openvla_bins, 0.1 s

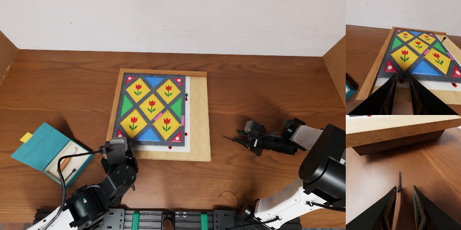R 268 90 762, -74 -10 67, 44 -83 36, 31. L -157 102 639, 2 -63 78, 100 -2 -5, 22. Camera 751, 2 -43 -90

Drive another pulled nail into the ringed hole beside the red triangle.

128 129 129 127 128 128 90 128 128 126 129 130 127 64
